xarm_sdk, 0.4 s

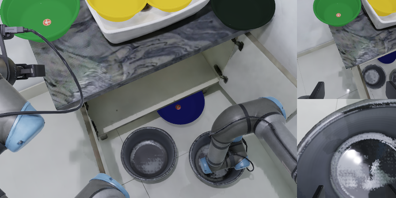R 458 -336 -668, 8 5 -100, -83 -56 -9, 88. L 376 358 431, 49 -1 -87, -1 -100 1, 87. Camera -49 79 1160, 41 -3 -91, -8 -100 0
right.set_servo_cartesian([457.6, -335.6, -667.6, -174.7, 0.1, -56.0])
right.set_gripper_position(849)
left.set_servo_cartesian([375.9, 357.8, 430.7, 179.5, -29.0, -0.4])
left.set_gripper_position(848)

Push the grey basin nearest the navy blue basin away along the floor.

right.set_servo_cartesian([436.2, -344.7, -675.9, -175.6, -0.1, -55.4])
left.set_gripper_position(849)
